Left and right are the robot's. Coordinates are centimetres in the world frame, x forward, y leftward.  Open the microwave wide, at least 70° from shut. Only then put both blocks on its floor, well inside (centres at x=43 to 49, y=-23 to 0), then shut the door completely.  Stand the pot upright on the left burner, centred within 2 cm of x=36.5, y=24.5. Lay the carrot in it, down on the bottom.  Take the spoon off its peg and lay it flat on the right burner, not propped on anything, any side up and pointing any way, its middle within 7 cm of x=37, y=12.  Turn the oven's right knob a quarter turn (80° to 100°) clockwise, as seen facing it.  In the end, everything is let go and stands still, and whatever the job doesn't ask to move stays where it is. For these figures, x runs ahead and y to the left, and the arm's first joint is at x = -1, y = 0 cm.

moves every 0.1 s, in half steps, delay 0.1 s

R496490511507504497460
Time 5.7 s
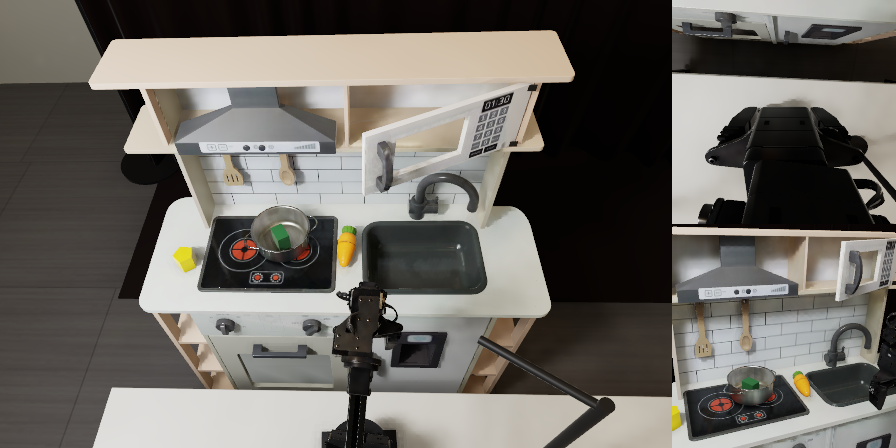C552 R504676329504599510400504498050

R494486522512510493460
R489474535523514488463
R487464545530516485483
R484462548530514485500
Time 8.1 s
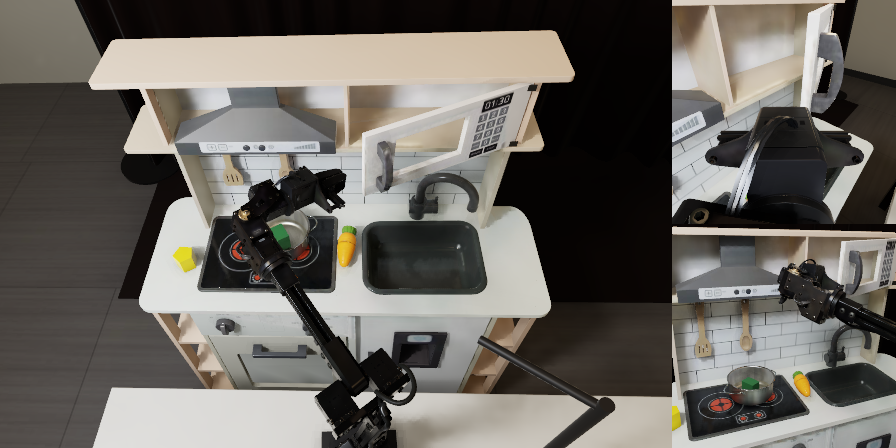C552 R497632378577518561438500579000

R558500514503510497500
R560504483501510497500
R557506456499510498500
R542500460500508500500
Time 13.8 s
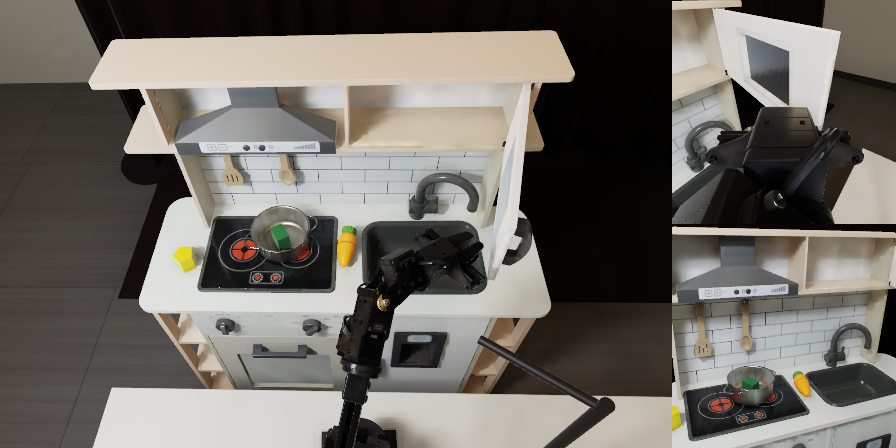C552 R538631344579521557442499581017

R439538544484492513500
R445540544483492512500
R447542545485492511500
R451548543483496512500
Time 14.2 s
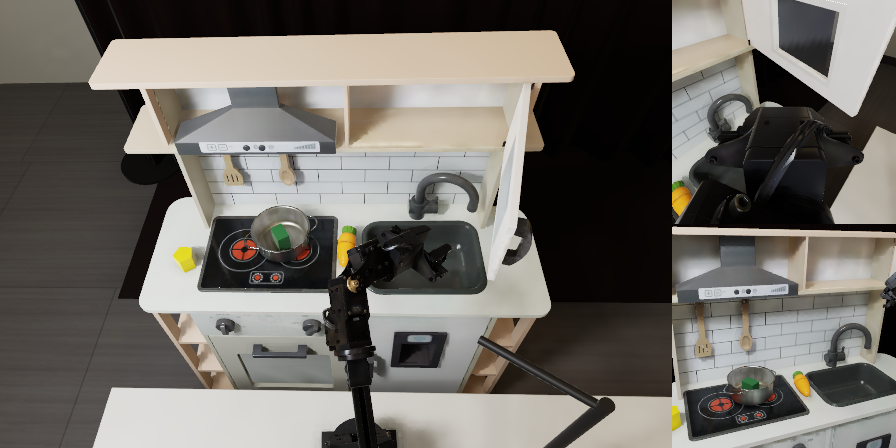C552 R528638351574534558438499579029

R455548541483498512500
R455552541483498512500
R455556541483498512500
R453560542482496514500
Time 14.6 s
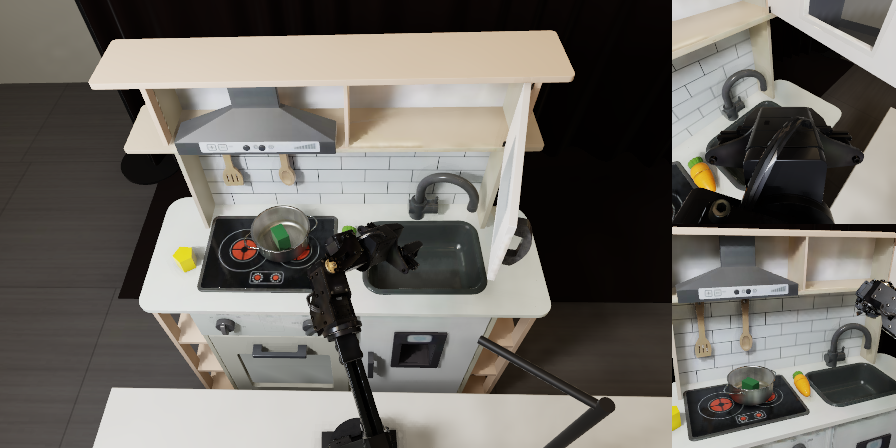C552 R519646358569544557437499578029

R471542528486498508500
R470540526486500508500
R460546533484500513500
R450552541480498515500
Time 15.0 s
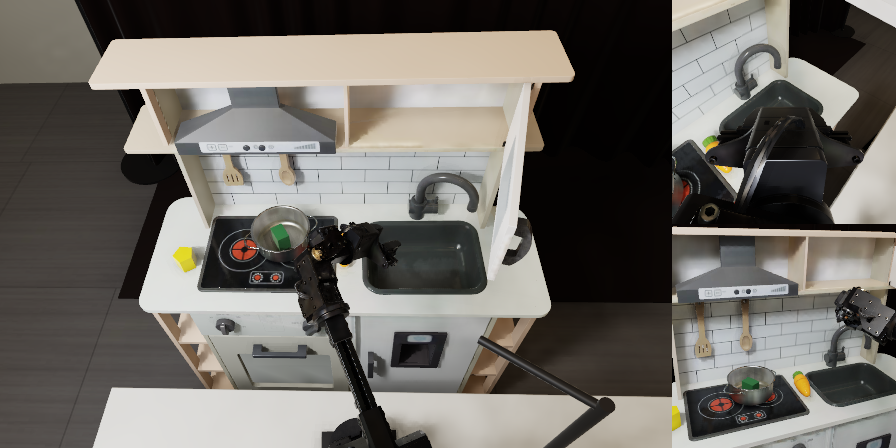C552 R512654363564554555435499576029

R468536527486500508500
R466534528488500507500
R455536533486500513500
R446546541481498512500
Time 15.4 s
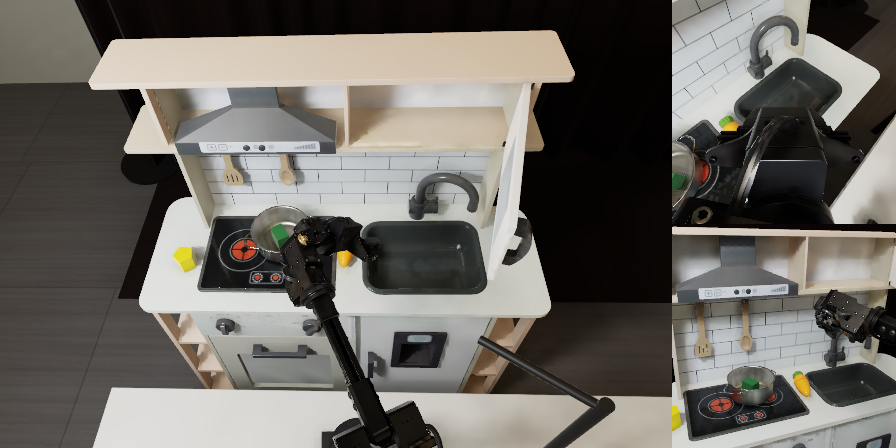C552 R504660369558563552434499575029

R466534528487500506500
R466534528486500508500
R455536533486500513500
R447542538483498512500
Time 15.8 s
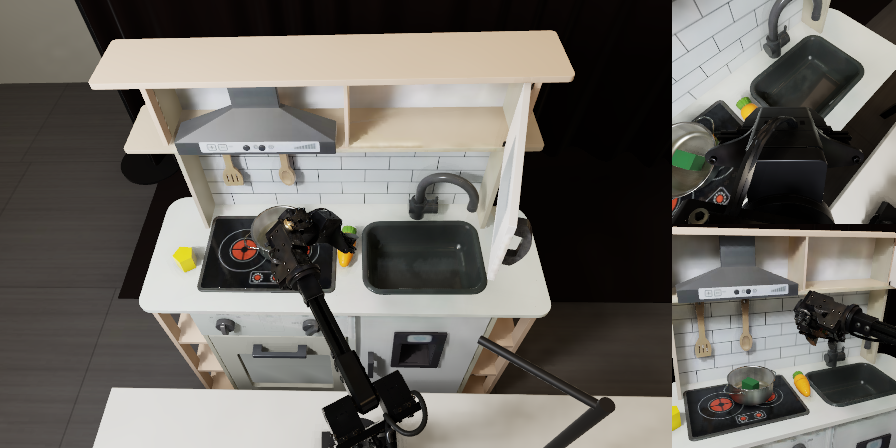C552 R496665375551571548432499573029

R446546541481498512500
R446546541481500512500
R446548541481500512500
R465538526486500508500
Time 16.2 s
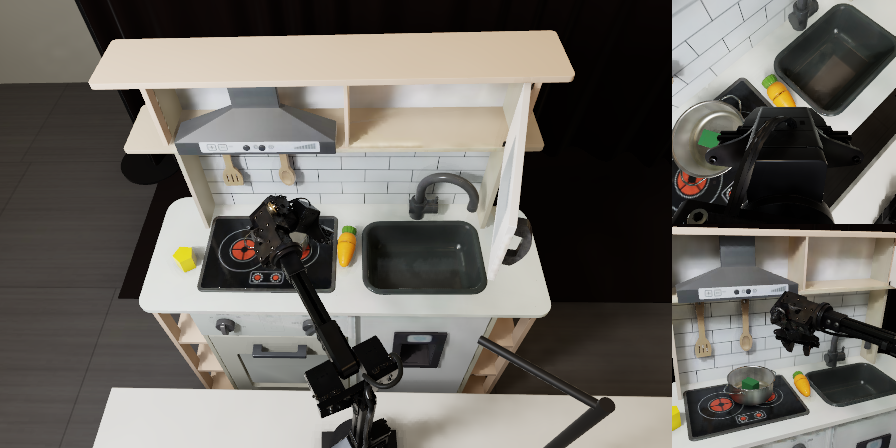C552 R485671382542580543430499572029

R475540524488500507500
R478542525487500510500
R479542527487500510500
R484538524488502507500
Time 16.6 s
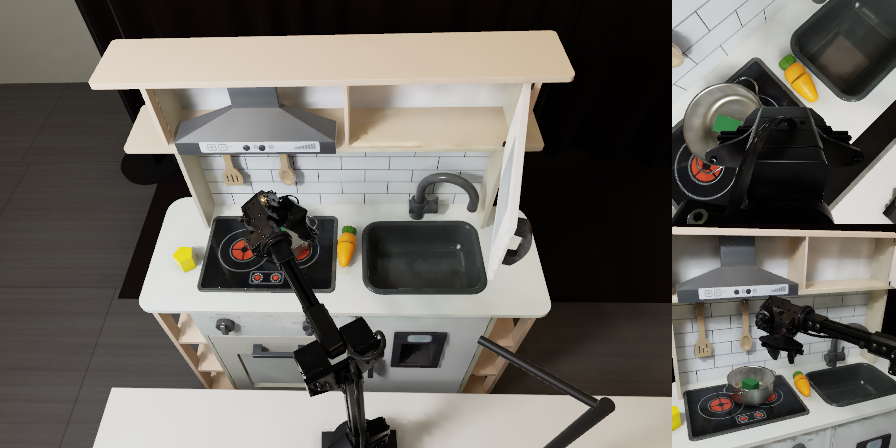C552 R478677386536586537430499571029

R493528518493502503500
R497528514494500502500
R499526513493500505500
R498526512493500505500
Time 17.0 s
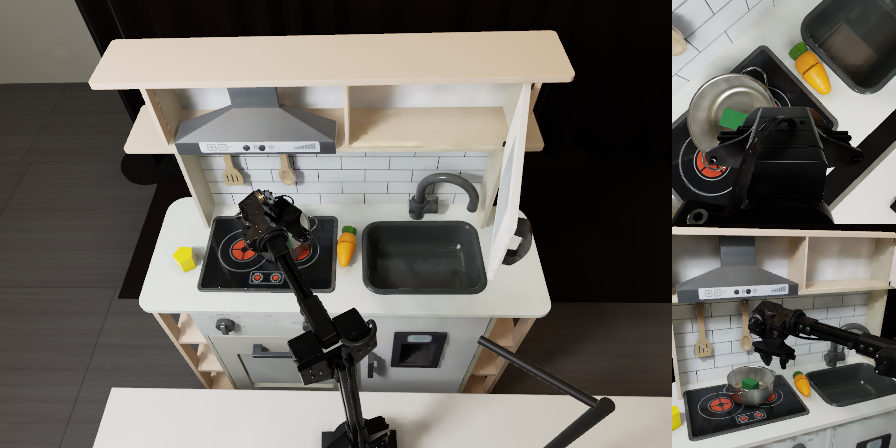C552 R475681388533588534429500571029

R501526513494500502500
R501522513
R503524512494500502500
R503526512493500503500
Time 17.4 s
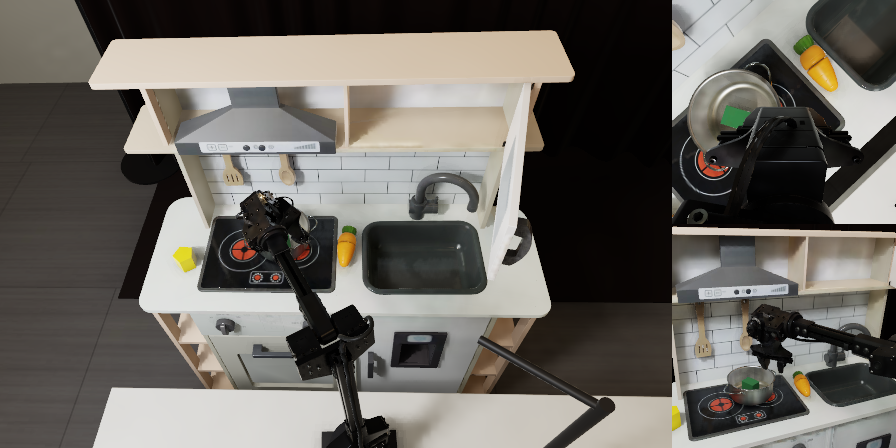C552 R474684389531590532429499571029

R504520509
R504512509
R505508507
R505510507
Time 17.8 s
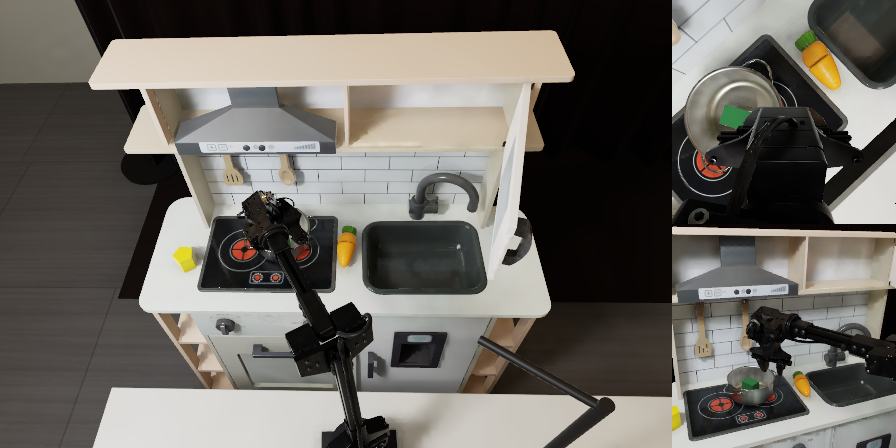C552 R474686390530590530429500571029

R505510507
R505510507
R505510507
R505510507
R505510507
R505508507
R505510507
R504508505
R504506505
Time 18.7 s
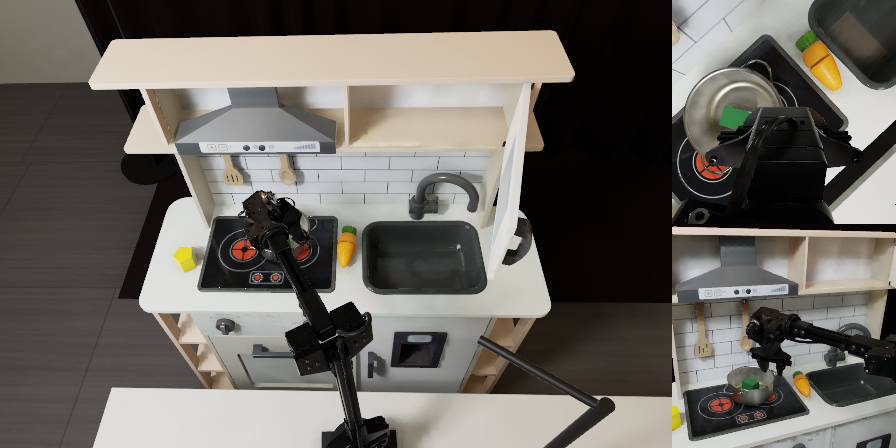C552 R474686390530591530429500571029

R502506504
R502506504
R502506504
R503506503
R503506503
R503502503
R502504504
R503504501
hold
R503504503
R502502504
R503504501
R501516502
R501530502
R502538499
R505542496
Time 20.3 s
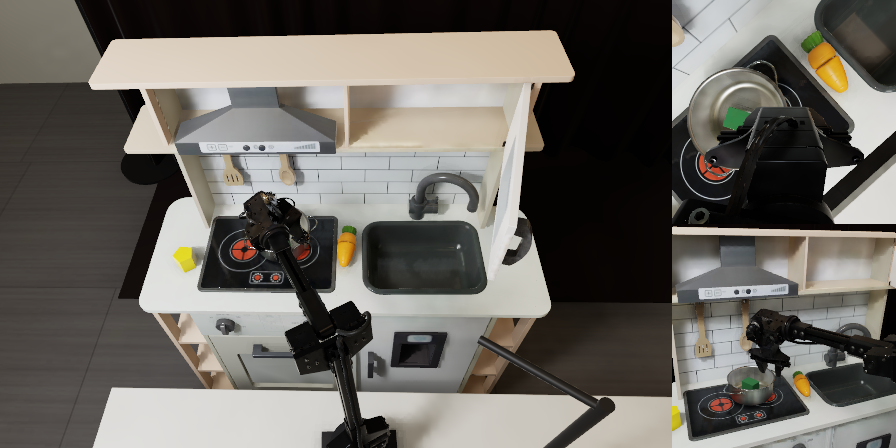C552 R474688392529590532428499569029

R506536498
R506530499
R506522498
R504520498
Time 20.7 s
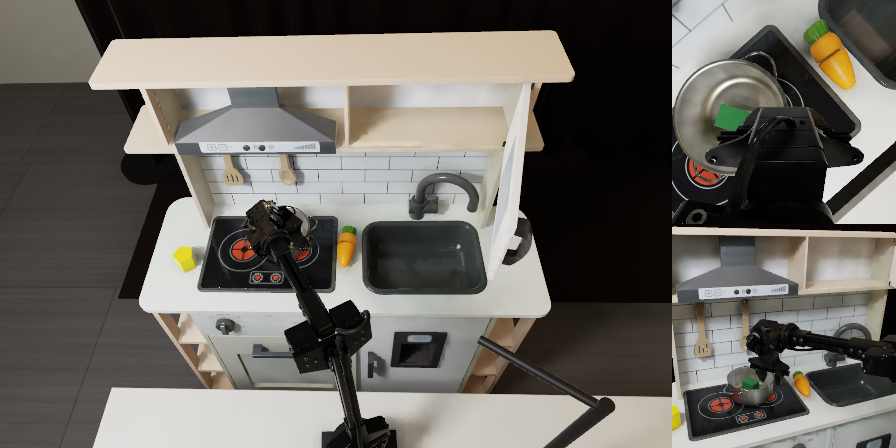C552 R473693391528591531428499569029

R506520499
R506524499
R506524498
R506522498
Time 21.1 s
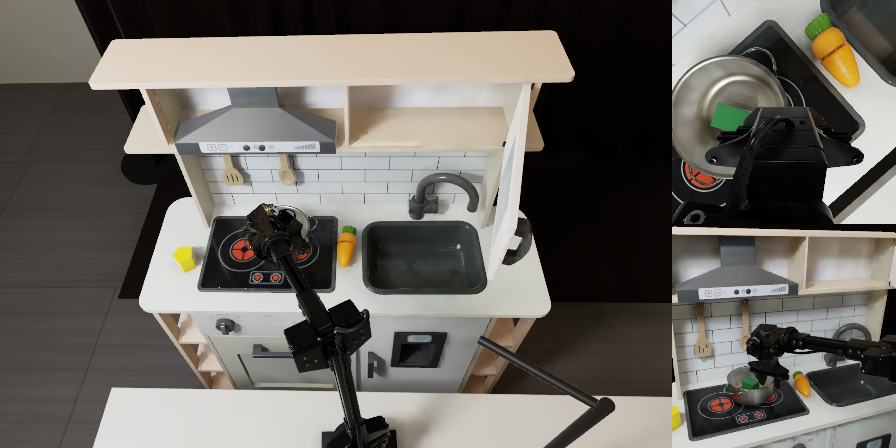C552 R473696391528591531428499569029

R506514499
R506510499
R506508499
R506508499
R506508499
R506508499
R506508499
R506508498
R506508498
R506508499
R506508499
R506508499
R506508499
R506508499
R506506499
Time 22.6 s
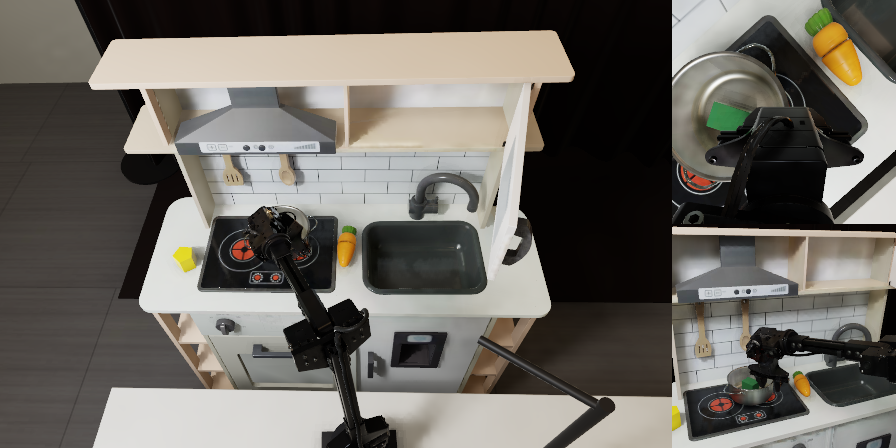C552 R473697391528591530428499569029

R504506498
R504504500
R504504500
R506504499
R504504500
R504506500
R504504500
R506504499
R504504500
R504504500
R504504500500500500471
R504504500500500500471
R504504498499500498484
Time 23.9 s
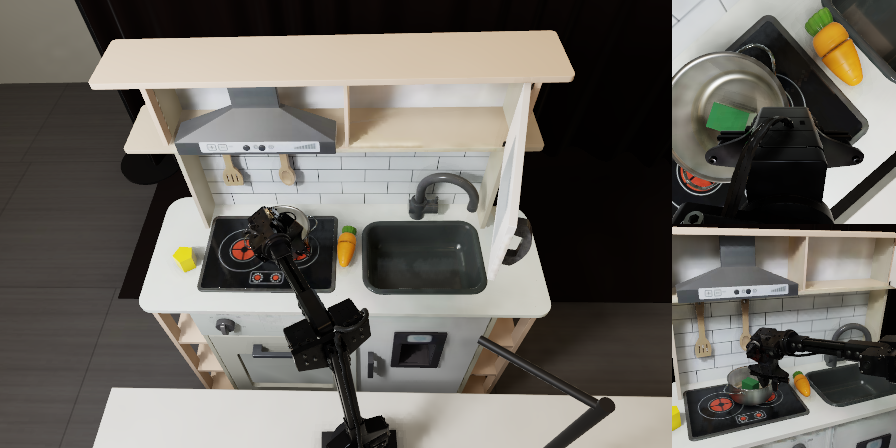C552 R473698391528591530428499570012

R503504497499500498493
R504504498499500498493
R504504498499498498493
R504490498
R504478498
R493466499499496498493
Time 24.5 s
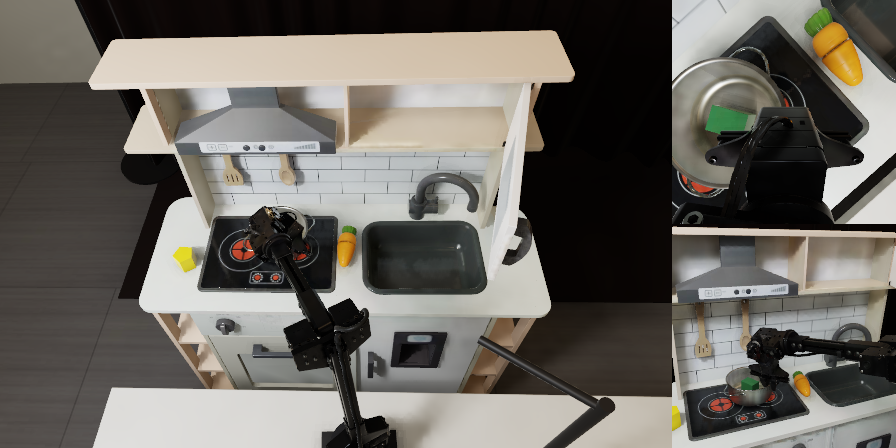C552 R473698392528591530428499570008

R483462496499490498493
R467464499503480501493
R456472499502474499493
R442478497501468502493
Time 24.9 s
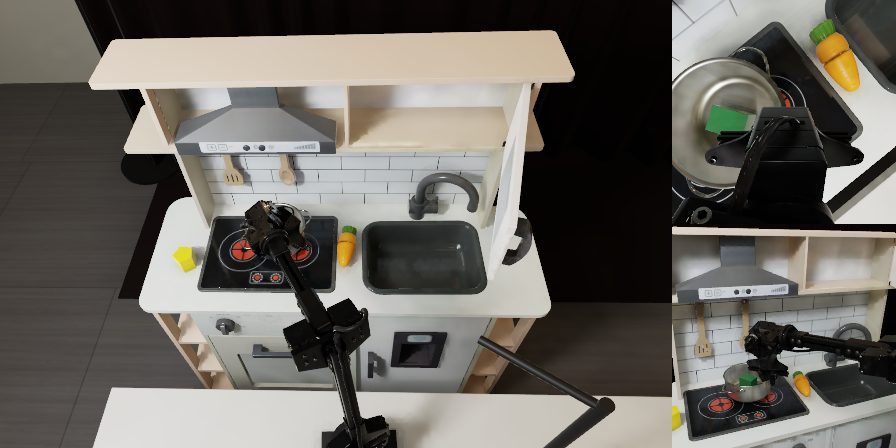C552 R471693392528591532423501564008

R435484496501466502493
R457490497501478502493
R464498498501482502493
R464504498500480500493
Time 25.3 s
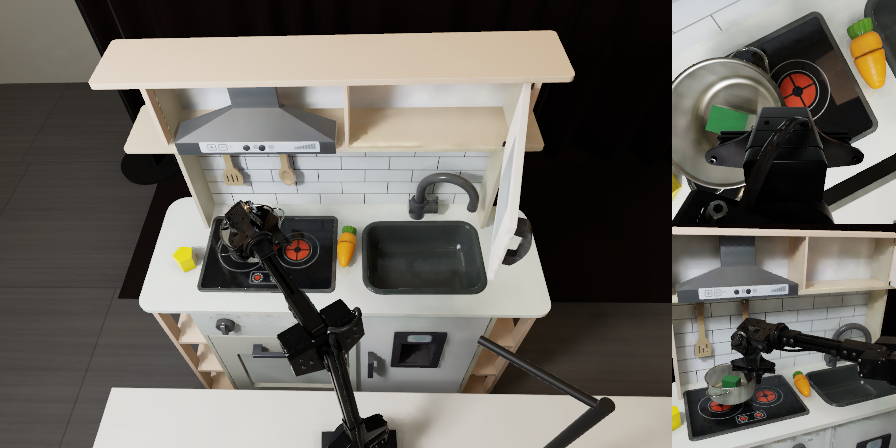C552 R462691391522591536413502548008

R471500499501484502493
R476506500502488504493
R483508501503492503493
R487512499503494501493
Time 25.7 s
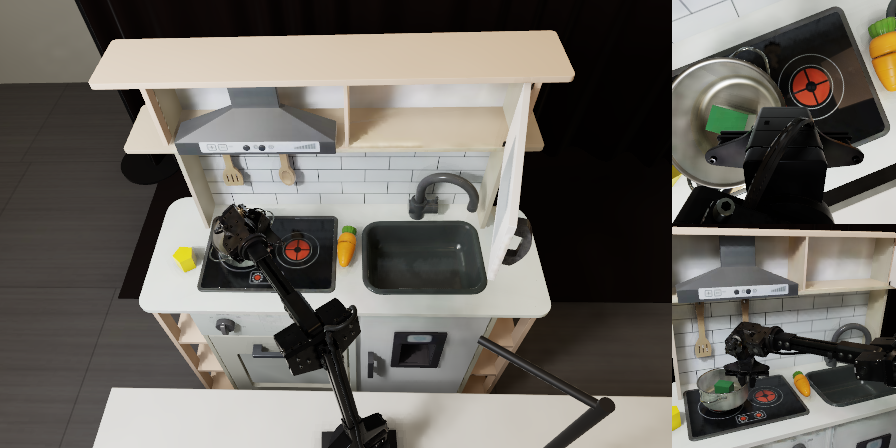C552 R458692391518591538409501541008

R488512498
R493514499
R497514499
R497514499
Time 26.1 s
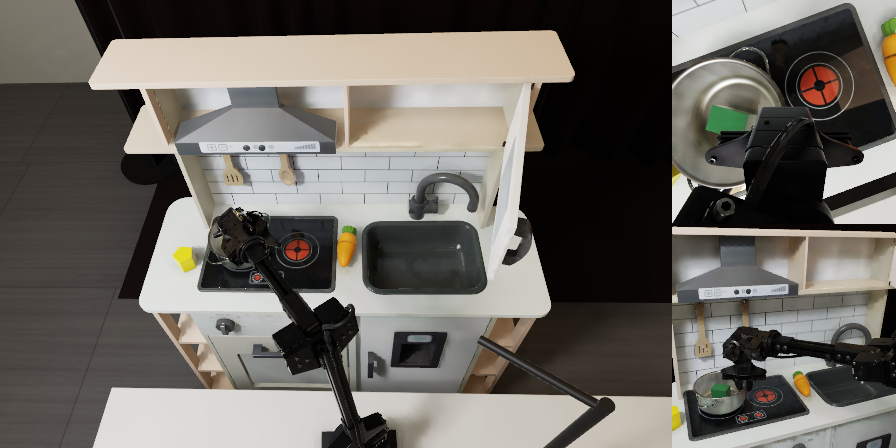C552 R456695391516591539408501538008

R497512499
R497506499
hold
hold
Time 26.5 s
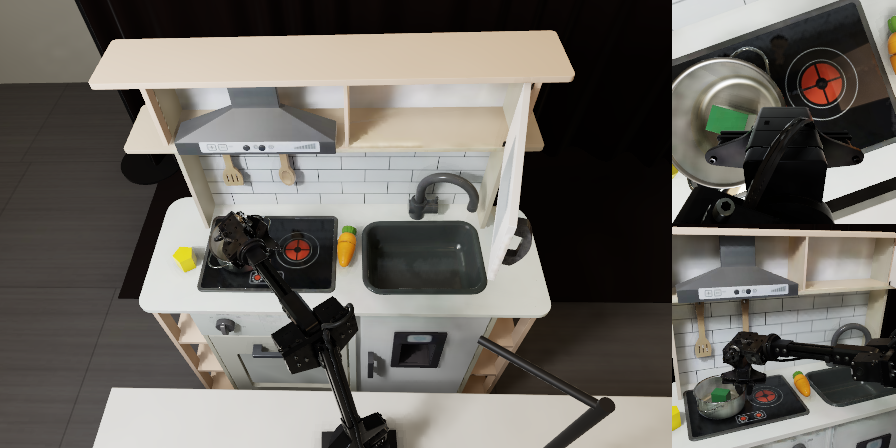C552 R456697391516591538407501537008

hold
hold
hold
hold
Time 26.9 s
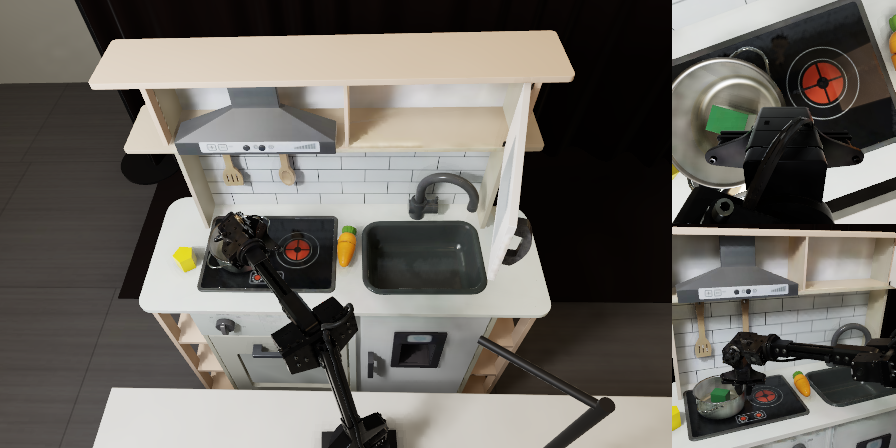C552 R456697391516591538407501538008

R502500499500498500540
R502498499500498500540
R499482498498500501534
R500466500497502499514
R493460503494506502500
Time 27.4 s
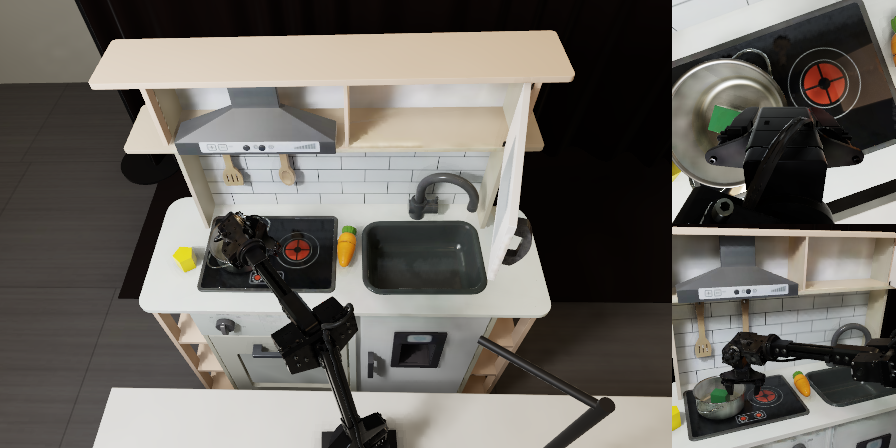C552 R456696391516591539407500538048

R485460506491510504500
R473480507484516509500
R468504512480520509500
R475516509483514505500
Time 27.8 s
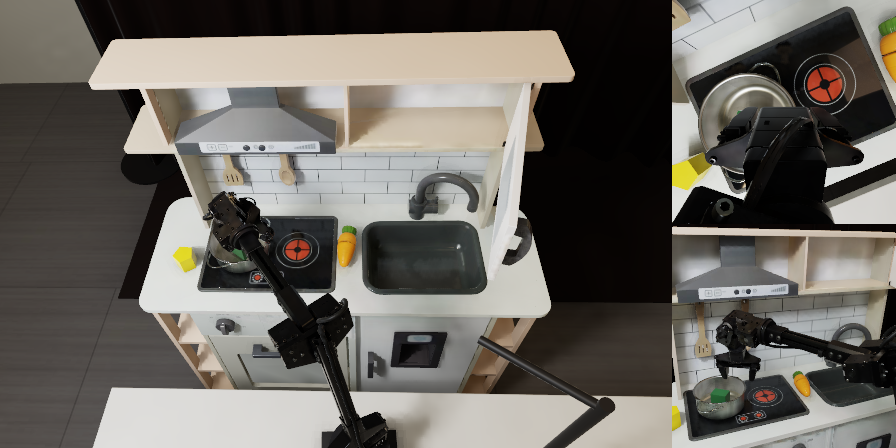C552 R452687393515593534411497546049

R482518508485514505500
R482514508483516505500
R484514509485514506500
R486516508487512506500
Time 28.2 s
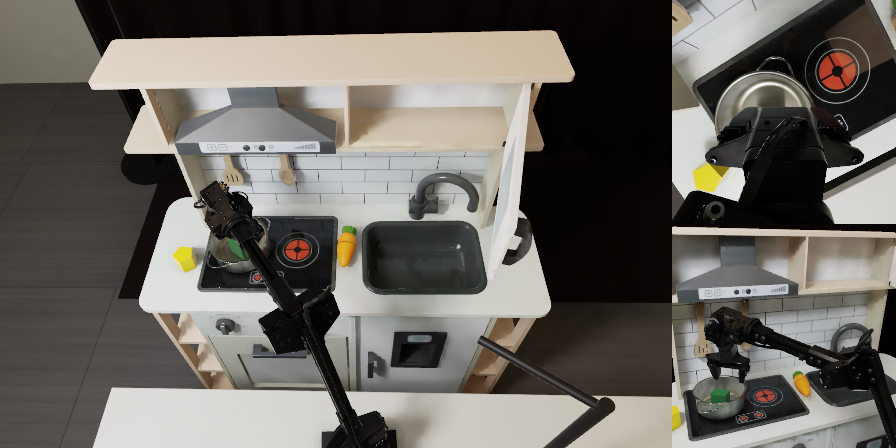C552 R448688395513596525416498554049

R493512503490508502500
R494508502490506502500
R489508500488508503500
R488510503489510505500
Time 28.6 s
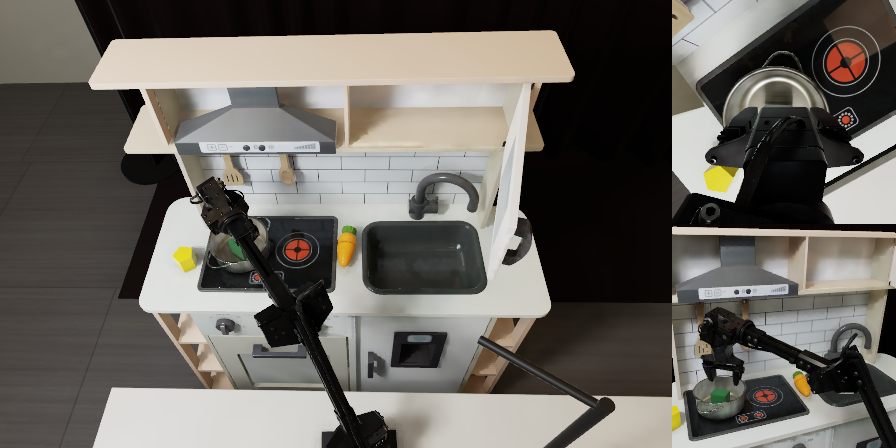C552 R445690395512597520419498559049

R490510502491508504500
R496510500492504501500
R499506498494500501500
R501504497
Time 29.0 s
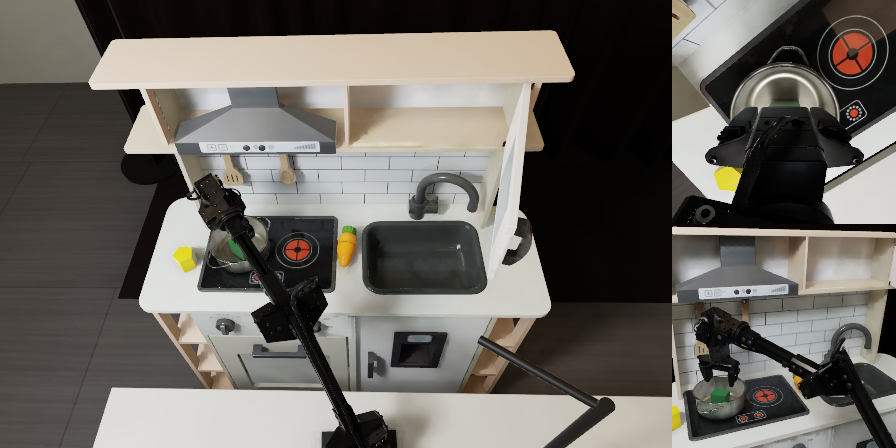C552 R443690396511598516422498562049

hold
hold
R501504497
R503504497
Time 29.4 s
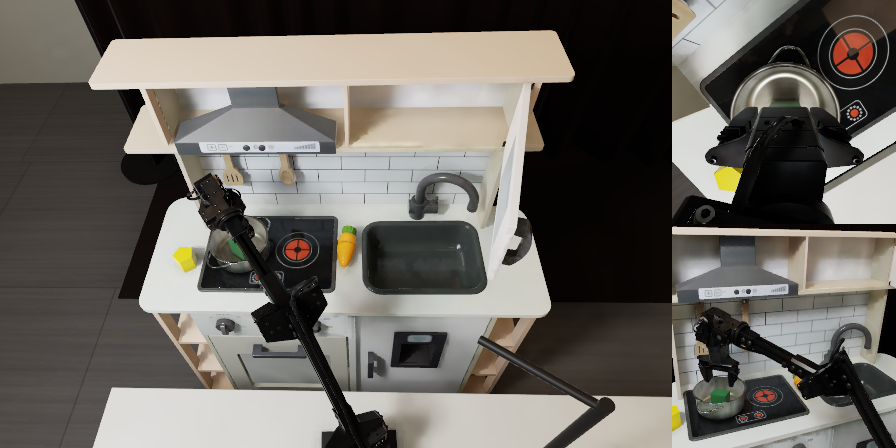C552 R443691396511598516422499562049

hold
hold
hold
R502514499
R498526501498498501500
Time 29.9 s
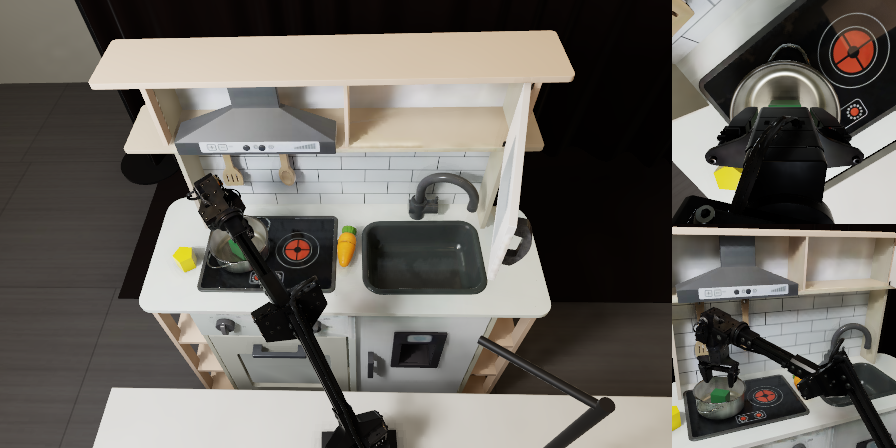C552 R443691396511598515422499562049

R499534498
R497530499500496500500
R500524500
R498520501
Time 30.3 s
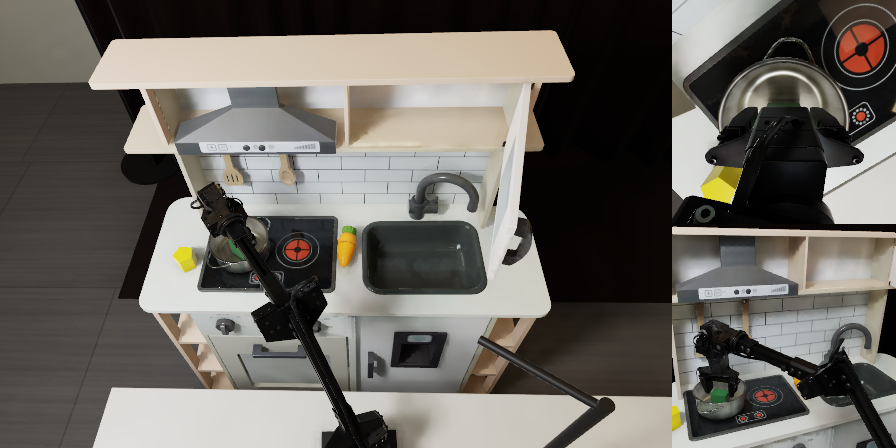C552 R443698396512599512421502561049

R498510501
R498508501
R500512500
R499514498
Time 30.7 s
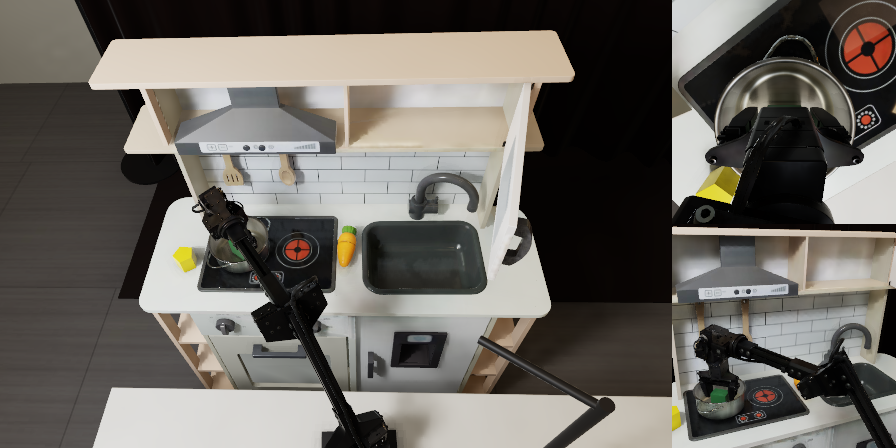C552 R443701396512599512420502560049

R500512500
R498508501
R500504500
hold
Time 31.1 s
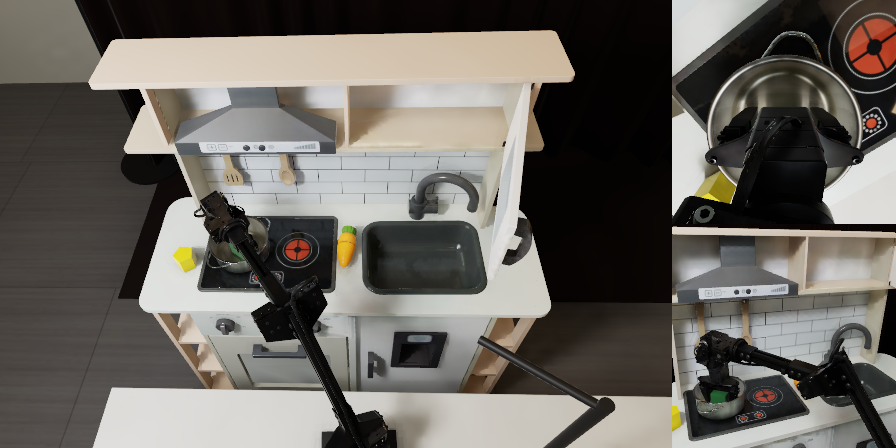C552 R443704396512599512420503560049

hold
hold
hold
R500496500
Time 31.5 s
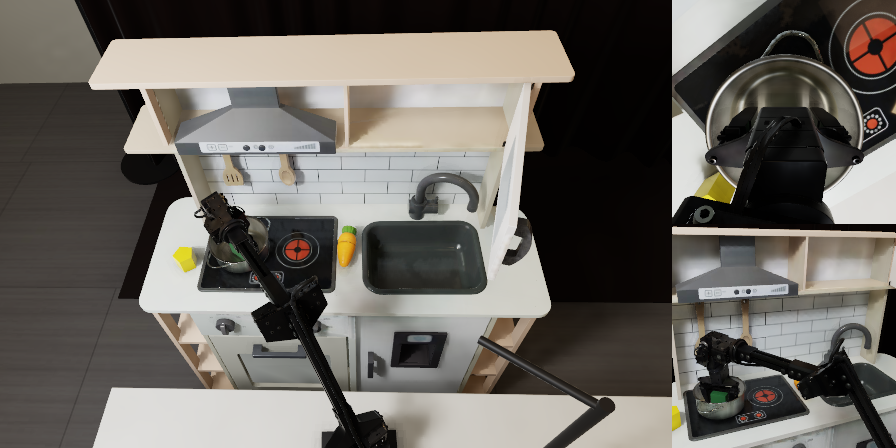C552 R443704396512599512420503560049

R498496501
hold
hold
R500498500501500502476
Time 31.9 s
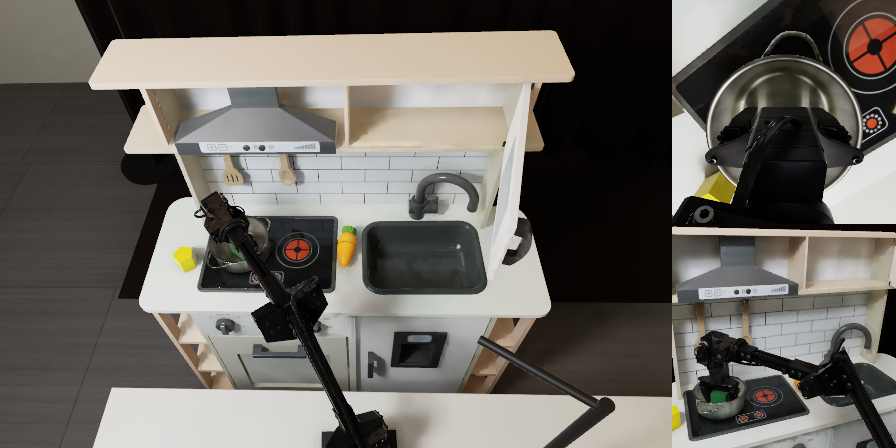C552 R443704396512599512420502560049

R498498501501500502476
R500498500500500500486
R500500500500500500489
R500500500500500500489
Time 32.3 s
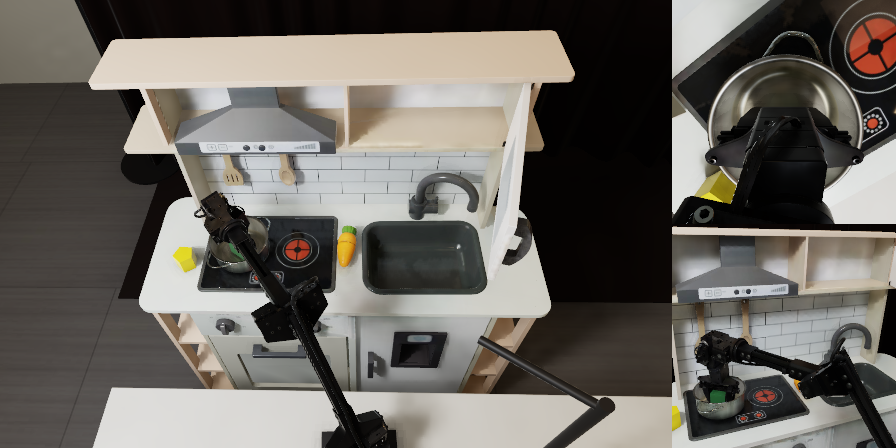C552 R443704396511599513420502560037

R502500499500500500489
R500472500
R500446500
R502416495506498498490
R504402489511496495490
R525404483521492489490
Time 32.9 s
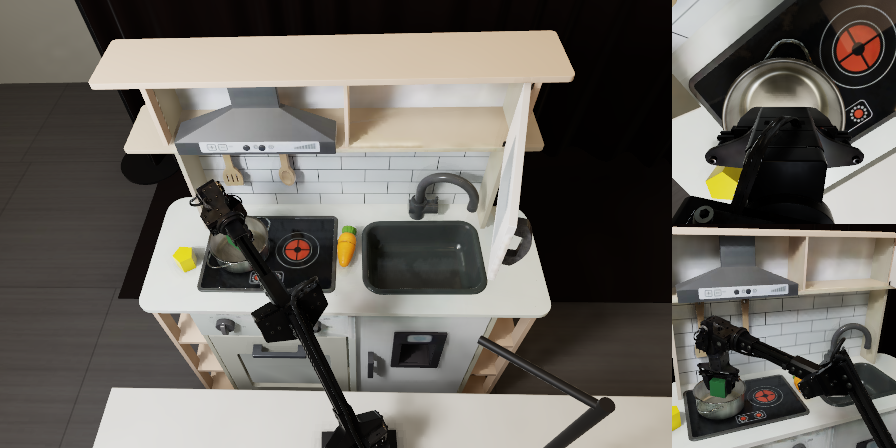C552 R444693396512598514421501562037

R545404478530490485490
R557420475527490486490
R562440482526492489490
R567454484525494487490
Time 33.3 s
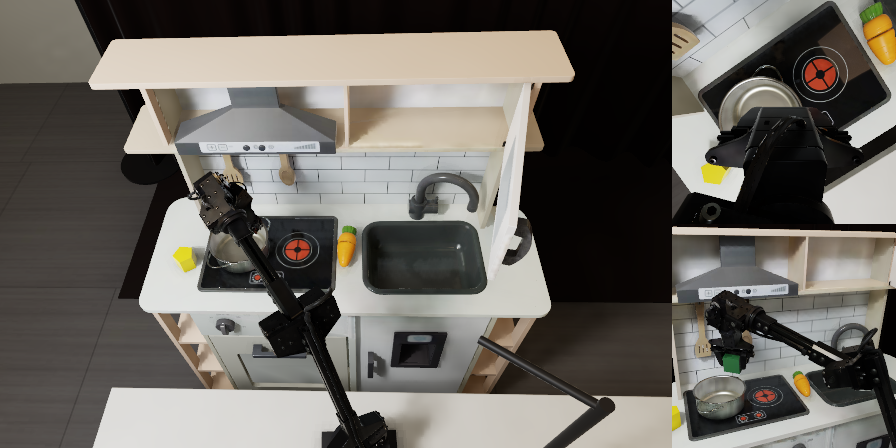C552 R452678392519593530418498558037

R545466489517496493490
R547464488517496493490
R562466488521494489490
R573460483523494488490
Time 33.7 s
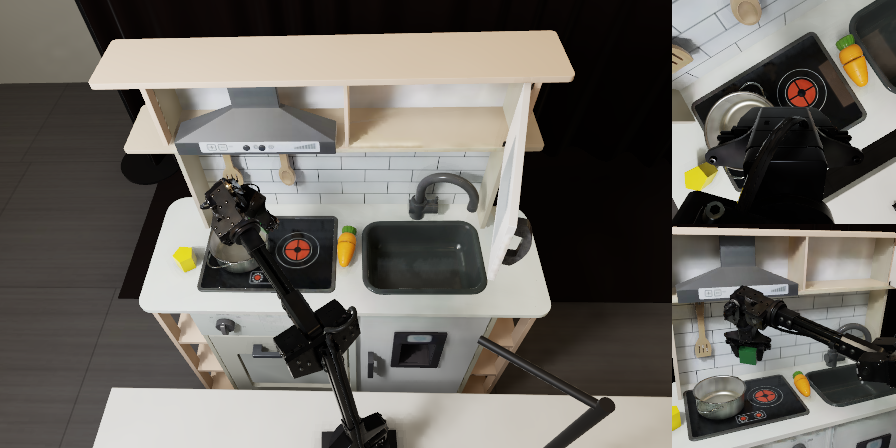C552 R461673389523588542416496554037

R550466489517498493490
R548466490518496490490
R560468487520494487490
R572462484522496486490
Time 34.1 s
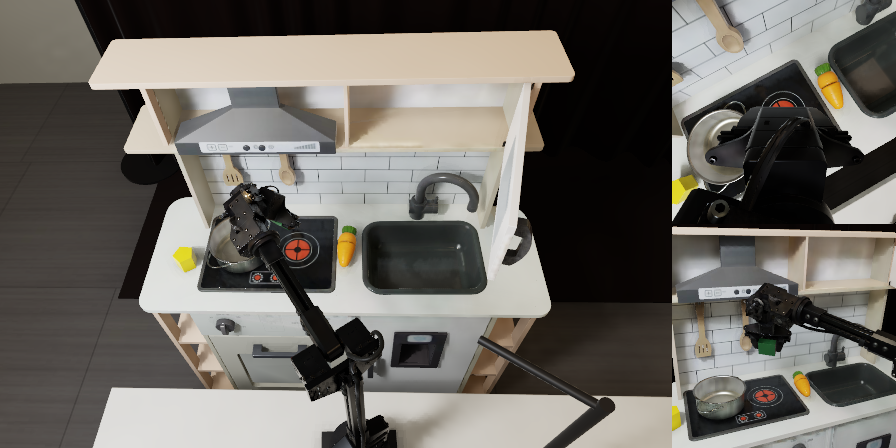C552 R471667387526581553414495551037

R573456483523496488490
R571458482523494488490
R575458483525496487490
R551470487516498491490
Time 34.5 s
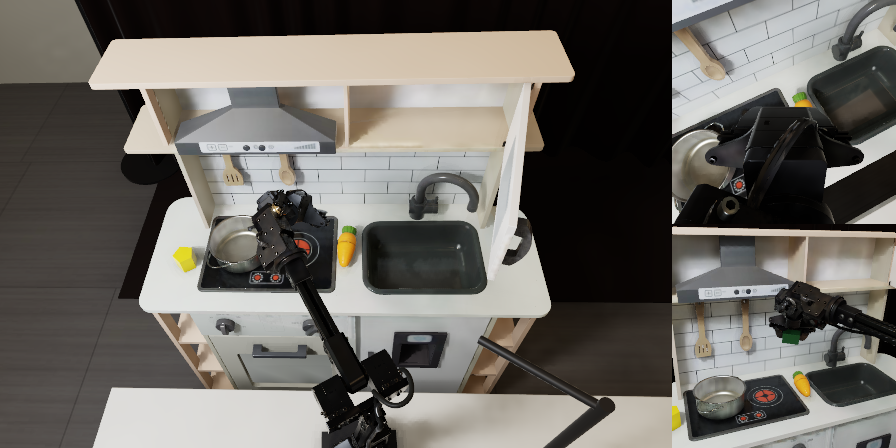C552 R484661385529570566412493546037

R550470489516498491490
R559466494520494487490
R575460491524496485490
R589446499530496483490
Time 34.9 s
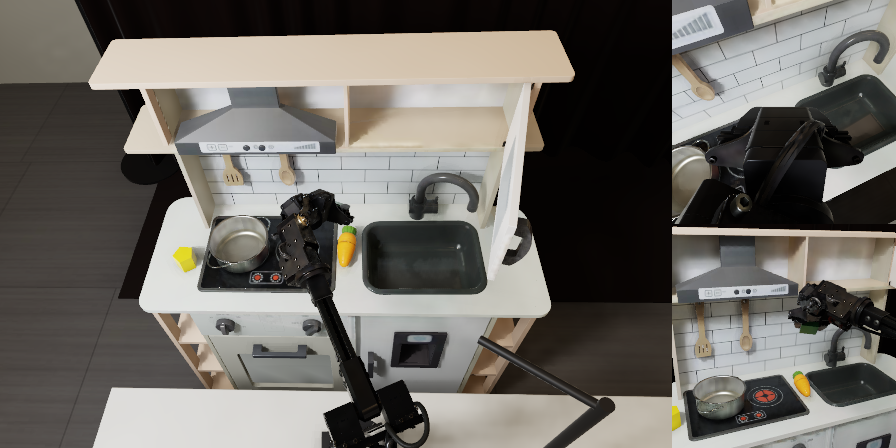C552 R493655383530559575409493542037

R602440508533496481490
R608438518533498481490
R607438521531498482490
R593448523529500485490
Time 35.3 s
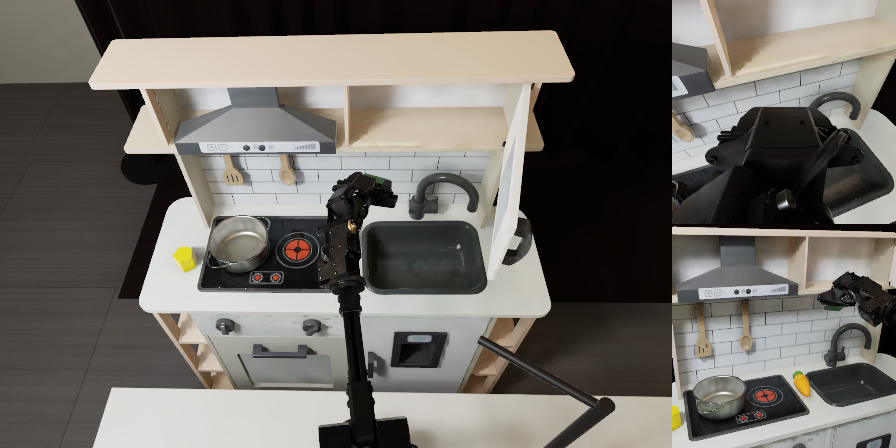C552 R511644387530537588406496534037

R582456523526502489490
R572460525521500489490
R564474542521500489490
R559482555521502489490
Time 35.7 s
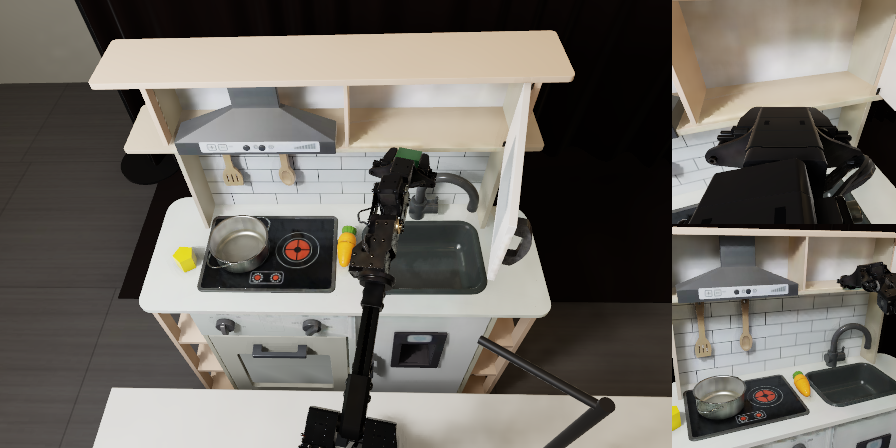C552 R524634390530516594405498530037

R549492553518502490490
R539502559515502494490
R534508568511502495490
R528512569508500494490
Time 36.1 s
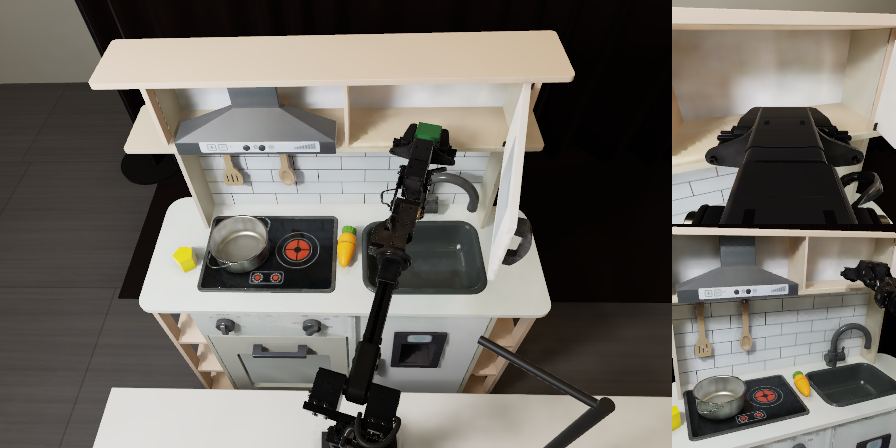C552 R531630401530500595405498530037

R518514547
R516514537
R515512535502500499490
R515514535
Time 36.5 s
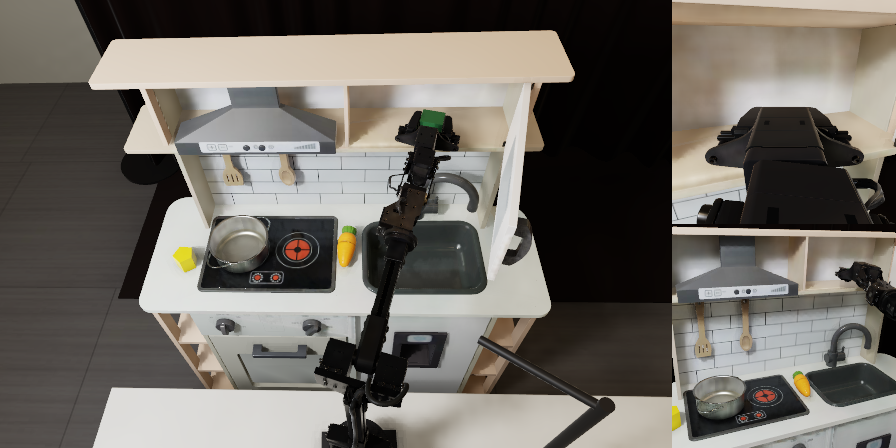C552 R534632409530497595404499530037

R514518531
R511512526501502497490
R509508516
R507508512
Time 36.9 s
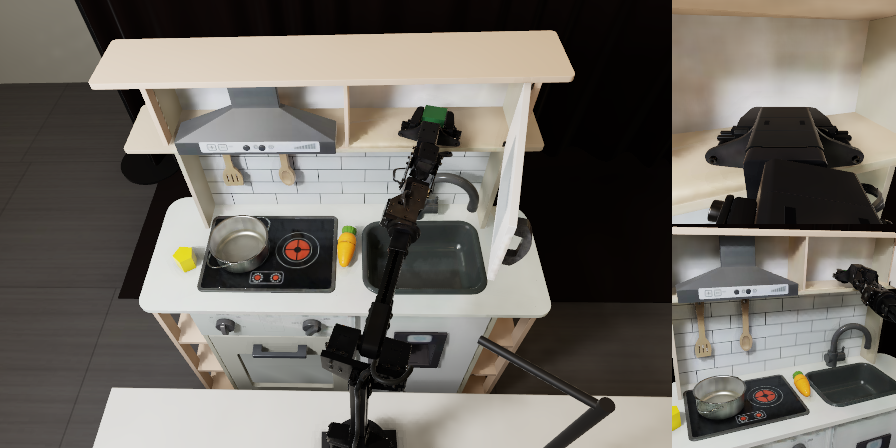C552 R536634414530496595405498530037

R507508512
R506510515
R506512515
R506510515
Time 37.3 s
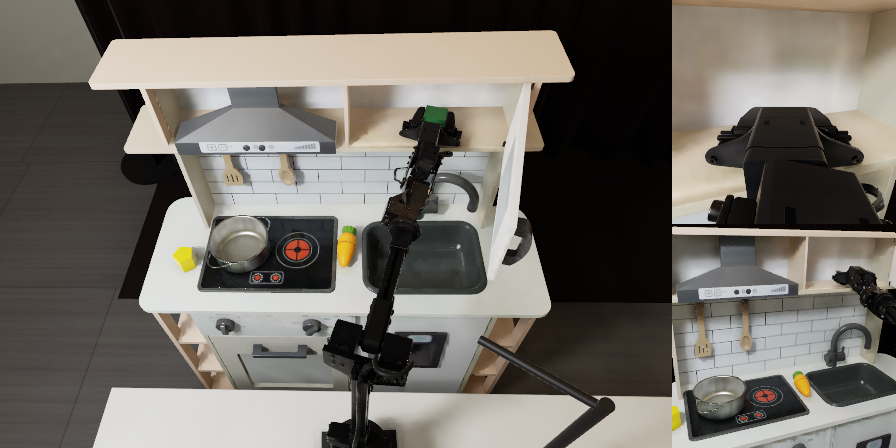C552 R536636416530496595405498530037

R504506509
R502502506
R502502504
R502502504
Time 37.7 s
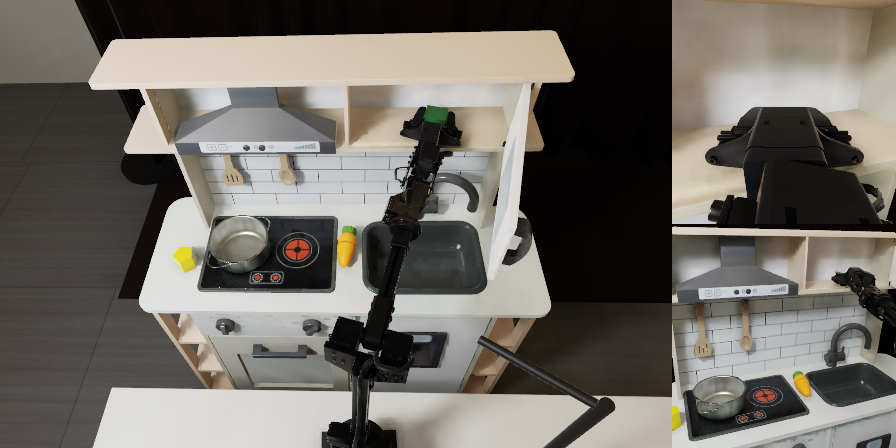C552 R537636417530495595405498530037

R502500504
R502500504
R502504506
R502502504
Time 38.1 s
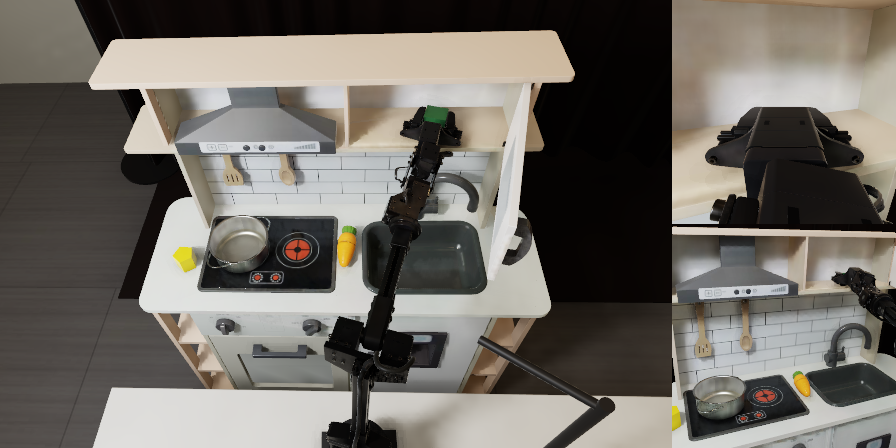C552 R537636417530495595405498530037

R502502504
R502502506
R502500504
R502502504
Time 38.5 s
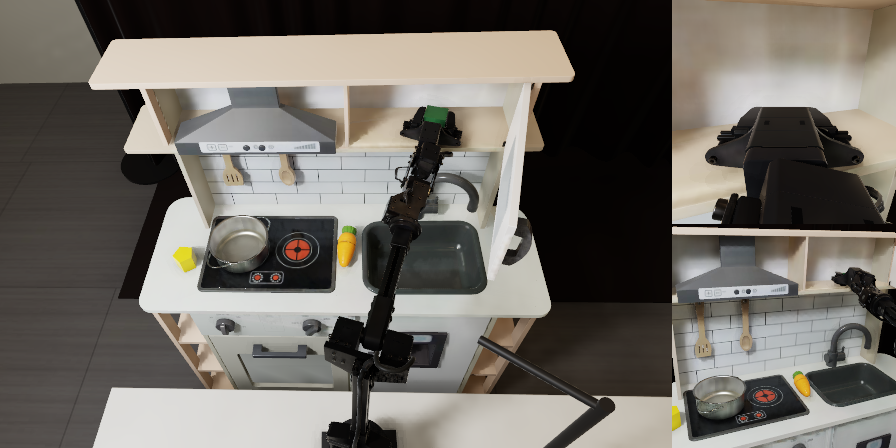C552 R537636417530495595405498530037

R502502504
R502500504
R502502504
R502502504
